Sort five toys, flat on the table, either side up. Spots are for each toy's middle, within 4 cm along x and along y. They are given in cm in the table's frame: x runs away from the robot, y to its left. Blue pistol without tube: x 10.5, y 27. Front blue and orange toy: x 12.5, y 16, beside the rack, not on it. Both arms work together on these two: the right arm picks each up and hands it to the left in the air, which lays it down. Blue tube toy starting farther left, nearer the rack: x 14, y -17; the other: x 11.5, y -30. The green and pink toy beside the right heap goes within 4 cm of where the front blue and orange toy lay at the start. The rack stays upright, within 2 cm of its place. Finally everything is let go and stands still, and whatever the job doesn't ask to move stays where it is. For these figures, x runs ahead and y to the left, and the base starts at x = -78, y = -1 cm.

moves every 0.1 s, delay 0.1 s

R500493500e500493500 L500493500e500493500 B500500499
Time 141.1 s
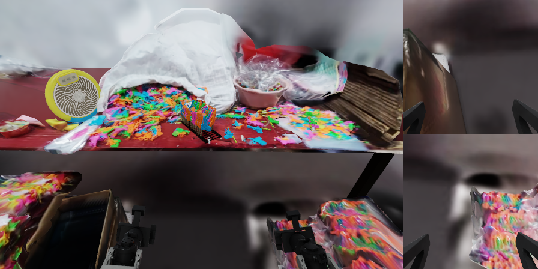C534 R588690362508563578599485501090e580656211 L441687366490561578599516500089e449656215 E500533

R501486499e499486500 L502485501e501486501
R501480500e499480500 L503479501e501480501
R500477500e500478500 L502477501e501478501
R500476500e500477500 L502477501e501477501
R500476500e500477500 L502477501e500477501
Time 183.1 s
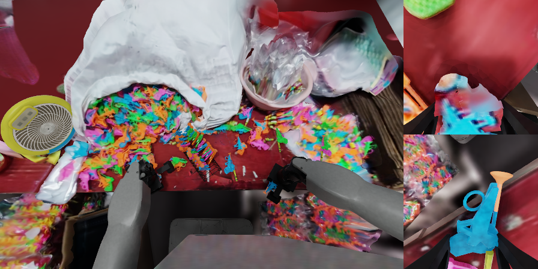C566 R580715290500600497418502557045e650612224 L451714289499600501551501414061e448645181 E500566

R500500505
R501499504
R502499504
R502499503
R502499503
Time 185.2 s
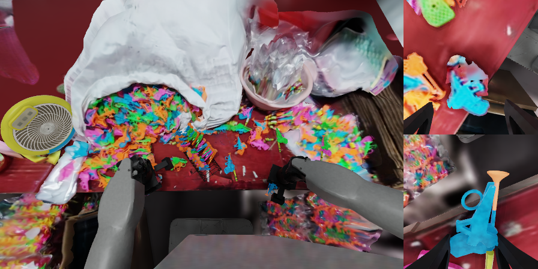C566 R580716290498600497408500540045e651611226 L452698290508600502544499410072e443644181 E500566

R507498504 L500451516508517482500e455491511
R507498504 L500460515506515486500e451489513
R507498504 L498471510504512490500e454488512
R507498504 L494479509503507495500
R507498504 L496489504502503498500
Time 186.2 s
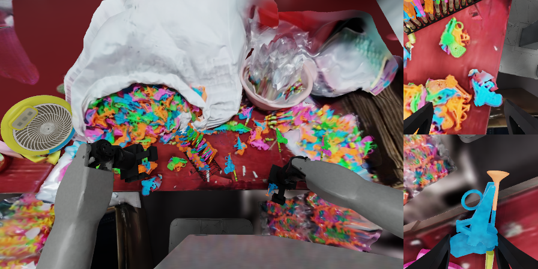C566 R580716290498600497407500538045e651611226 L452677297536593508519501402072e423640186 E500566

R507497504 L500498500
R507498504
R507498504
R507498504
R507497504
R507498504
R507498504
R507495504
R507493504
R507493504
R503494502
R501495501
R500495502
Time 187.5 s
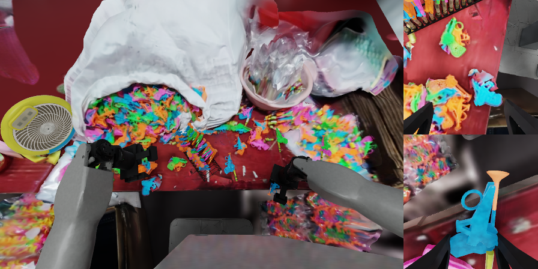C566 R582716291500600498407501538045e651610226 L452677297536593508519501402072e423640186 E500566

R500495501
R500496501
R500497501
hold
hold
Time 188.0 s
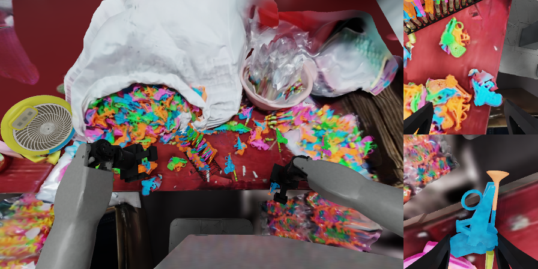C566 R582715291500600498407501538045e652610226 L452677297536593508519501402072e423640186 E500566

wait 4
R500498500500500500514
R500498500500500500514
R500490500500500500513
R500481500
R486468504502493500500
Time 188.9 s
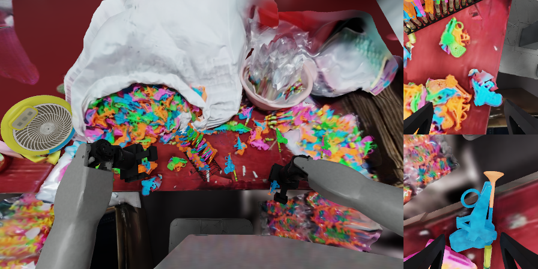C566 R582713291500600497407501538057e652610227 L452677297536593508519501402072e423640186 E500566

R473459507503485500500
R450467512505475502500
R436480514506469502500
R429487513506468502500
R427486514506468502500
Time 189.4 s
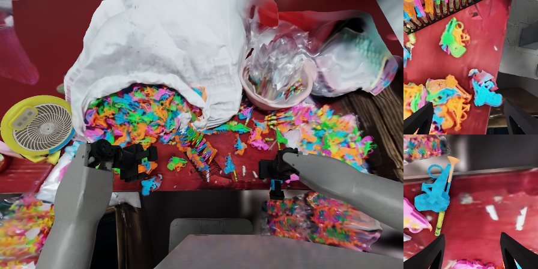C566 R564700296501600504400501502057e648612234 L452677297536593508519501402072e423640186 E500566

R434485516506469502500
R439486517506472502500
R453501513505479501500
R466515510503484501500e480500532
R484524504501492500500e489494527
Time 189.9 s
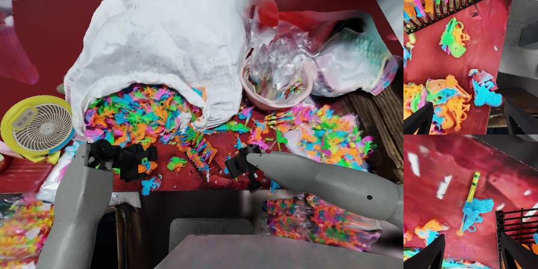C566 R535697302494599512411500455057e634620247 L452677297536593508519501402072e423640186 E500566

R495524505501497500500e494492521
R501514513
R501508507
R500504501
R498503497e499495507
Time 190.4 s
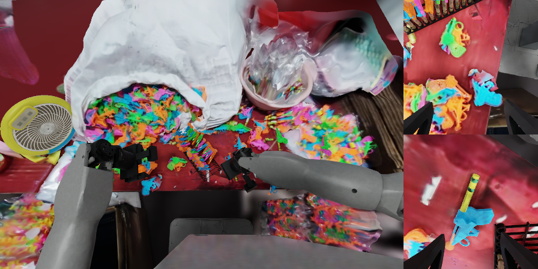C566 R533706304494599513413501451057e631619254 L452677297536593508519501402072e423640186 E500566

R499501497e500495507
hold
R500497505
R499499502
hold
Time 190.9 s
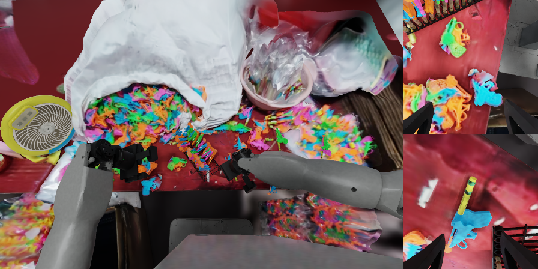C566 R533706303494599513413501451057e631618256 L452677297536593508519501402072e423640186 E500566

R500500498
hold
hold
hold
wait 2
R500504501500501500513
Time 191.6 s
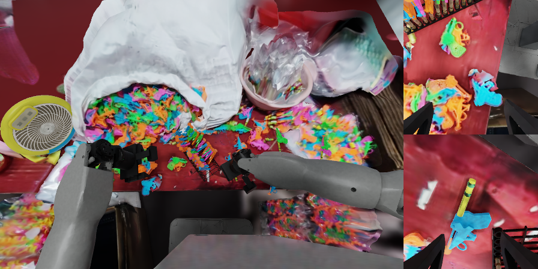C566 R533707302494599513413501451057e631618256 L452677297536593508519501402072e423640186 E500566

R500510503500501500513
R500514503500501499507
R500515501e494497510
R499514499e496496510
R500509503
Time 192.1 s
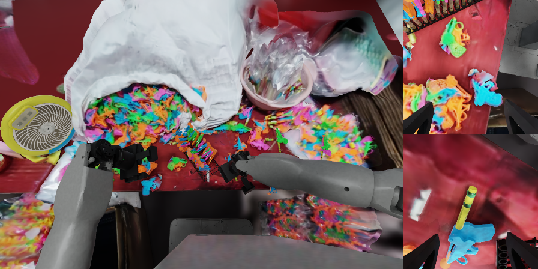C566 R533713302494599512413501452069e629619257 L452677297536593508519501402072e423640186 E500566

R500502508
R499501504
hold
hold
hold
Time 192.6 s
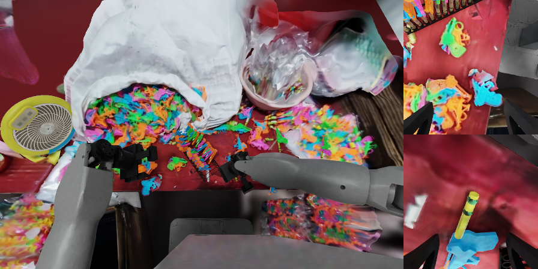C566 R533715303494599512412501452069e628618258 L452677297536593508519501402072e423640186 E500566

hold
R500499500500501500460
R500499500500501500460
R500499500500500500460
R500499499500500500460
R501499500500500500460
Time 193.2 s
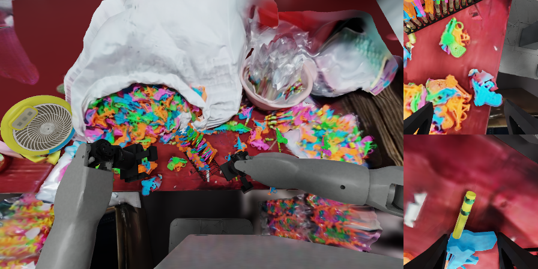C566 R533715304494599513412501452051e628618258 L452677297536593508519501402072e423640186 E500566

R500499499500500500460
R501491499
R501482499
R514472497500510501490
R530468495500519500490
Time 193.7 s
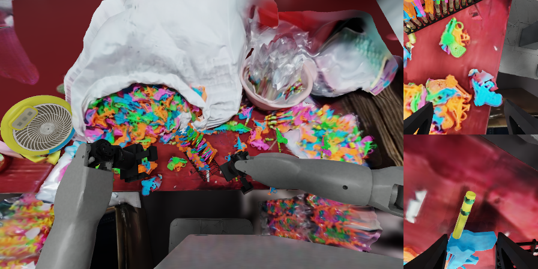C566 R533711303494599513411501454051e630618257 L452677297536593508519501402072e423640186 E500566

R544481492500524500490
R548497486499525500490
R540511484499521499490
R531517487499517499490
R515519494499509500490
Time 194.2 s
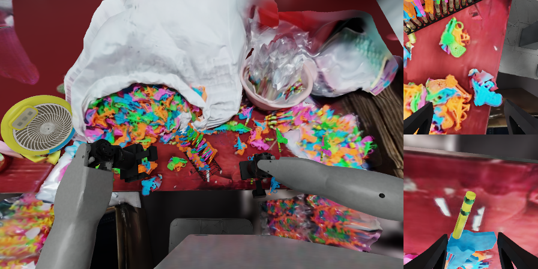C566 R552707299500599515400501492051e641613247 L452677297536593508519501402072e423640186 E500566

R506519498499504500490
R502513501
R498507500
R498503500
hold
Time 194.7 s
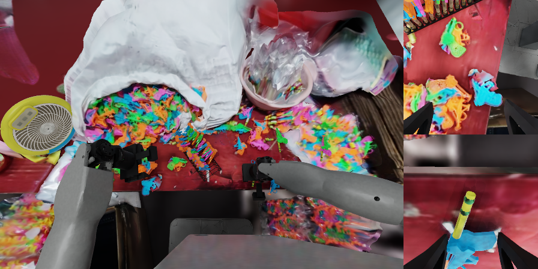C566 R554714299501599514400501498051e641615244 L452677297536593508519501402072e423640186 E500566

hold
hold
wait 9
R500498500501500500526
R500497500501500500526
R500489499500499500522
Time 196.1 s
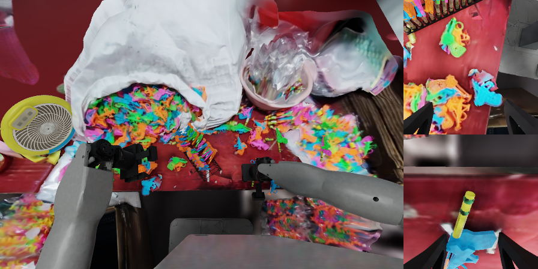C566 R554714299501599515400501499062e641615245 L452677297536593508519501402072e423640186 E500566

R499482499499499500505
R497467512498501500500
R496456526498502500500
R489459550498502501500
R485471561496502501500
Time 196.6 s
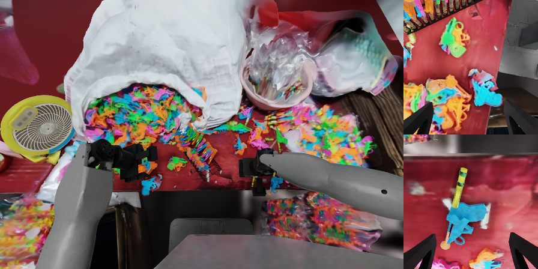C566 R553703303501600510400501500075e641613248 L452677297536593508519501402072e423640186 E500566

R484482561495503500500
R482483555495503500500
R487498541496502500500
R491513531
R495522514
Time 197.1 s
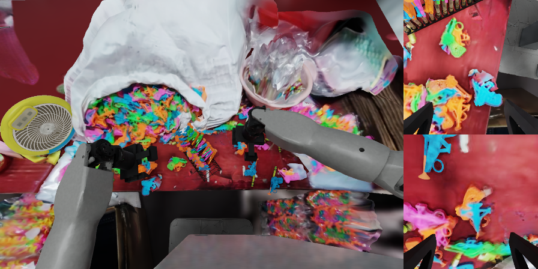C566 R547696328500600502400500505075e630614263 L452677297536593508519501402072e423640186 E500566

R499525501
R500517498
R501511499
R500503500
hold
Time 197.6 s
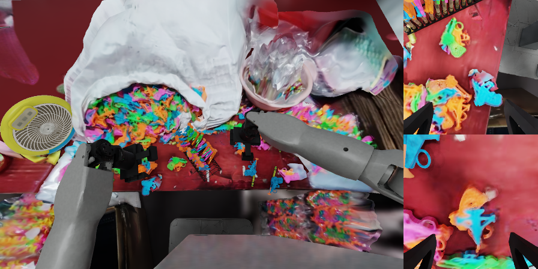C566 R546706331501600501400501505075e625617265 L452677297536593508519501402072e423640186 E500566

R499498500
R500498500
R500498500
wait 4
R500504499499501500500
R499509498498501500500
R498514497
R498515497498501501500
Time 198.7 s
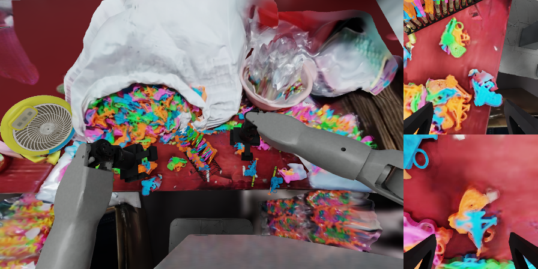C566 R546709331501600500400501506075e624617265 L452677297536593508519501402072e423640186 E500566

R499513496
R500511498
R500507499
R499504499
hold
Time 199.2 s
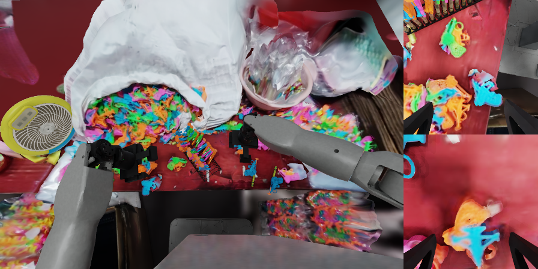C566 R546714330500600499400500506075e622619264 L452677297536593508519501402072e423640186 E500566

hold
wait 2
R500503500
R500506500
R500505500
R500504499
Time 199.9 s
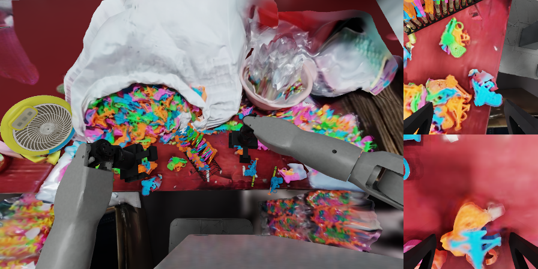C566 R546716330500600499400500506075e621620264 L452677297536593508519501402072e423640186 E500566

R500502499
hold
R500502499
R500502499
R500502499
R500502499
R500502499
R500502499
R500502499
R500502499
R500502499
R500502499
R500502499
R500502499500500500495
R500503499500500500495
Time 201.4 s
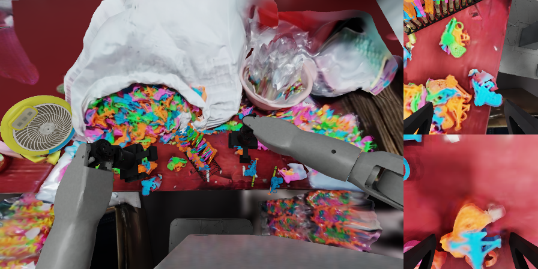C566 R546716330500600498400501505075e621620264 L452677297536593508519501402072e423640186 E500566

R499503499500500500492
R498502499500500501492
R499502499500501501492
R499502498500501501492
R498502498500500501492
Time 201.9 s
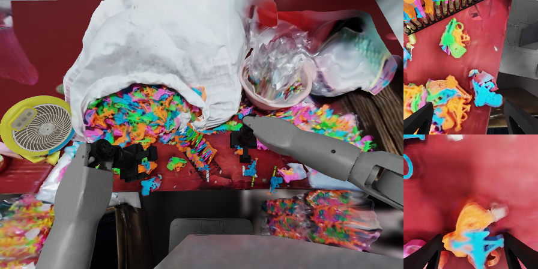C566 R546716331501600499400501505062e620620264 L452677297536593507519501402072e423640186 E500566

R498502498500500501492
R498502497500500501492
R498502497500500501495
R498502497500500501495
R498502497500500501506
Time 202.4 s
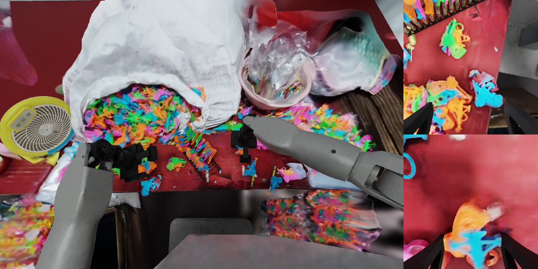C566 R546716331501600499400501505057e621620264 L452677297536593508519501402072e423640186 E500566

R498502497
R499502497
R498502497
R499496497 L503496501500500499500
R499490497 L506494502501501497500
R500474496498502502500 L514489504503502493500e484492502
R501459498497503504500 L519485505504503491500e480491503
R500448498492509512500 L521482506505505489500
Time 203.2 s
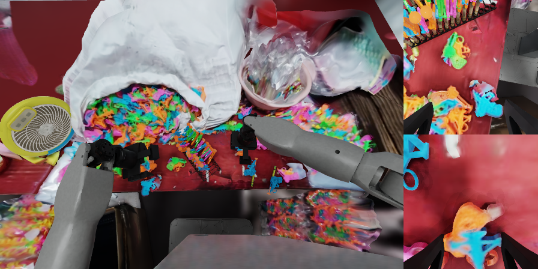C566 R545712327498600496400498506057e623619263 L457674298544589509517501401072e422639186 E500566

R500444496487515519500 L526479510506505486500
R500451493484517521500 L540477512507506480500e507503507
R500461488483517521500 L546477513508506478500e507503508
R497467483482517522500 L542481512508507480500
R494466482482517523500 L542483515509506480500
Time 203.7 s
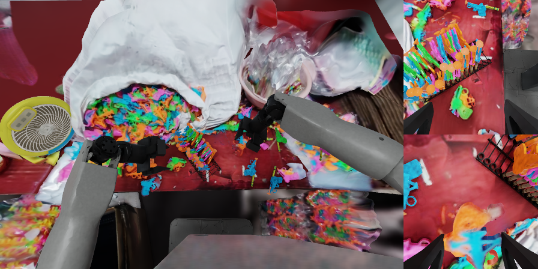C566 R541688325458588478413469538057e635613259 L474664302570571512508509401072e422640189 E500566

R496465484483516522500 L549485515509506477500
R497464486483517522500 L551488514508506477500e526509514
R497464486483517522500 L549492514508506478500e523508516
R496465484483516522500 L546494514508507480500
R495465483482516523500 L542496517507505481500
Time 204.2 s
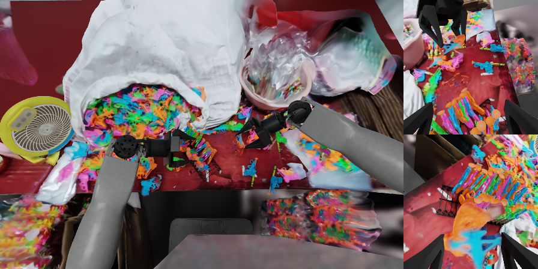C566 R536669318419552475448455573057e643611248 L497659308592537509501522402072e435645195 E500566

R495465484482516523500e512501467 L544496515507505481500
R496468485484515521500e510502468 L538497512506504484500
R494470484485514520500 L532497511505503486500
R495476484487510515500 L525497509504503489500
R497480488490508512500 L521497508503502491500
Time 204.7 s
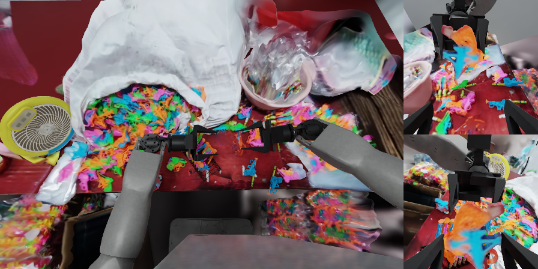C566 R532653312401511492489467594057e648611235 L516659313600509504501532405072e448649203 E500566

R499483495495506508500 L514497505502502494500
R499487496497503506500 L510497503502501496500e501499507
R499492497499501503500 L505498502e497499504
R500493499 L501499501
R500494499 L498499502
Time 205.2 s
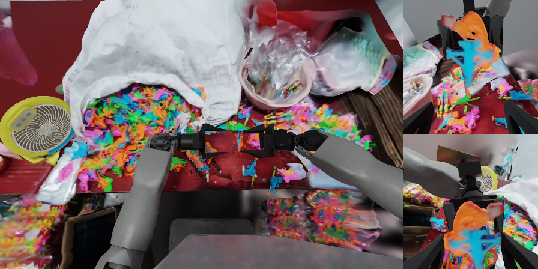C566 R531649309400500500500475597057e650612230 L522658314600500502501534406072e452650206 E500566

R500494500 L499499501
R500494501
R500495500 L499499501
R500496500
R501497500 L499498501
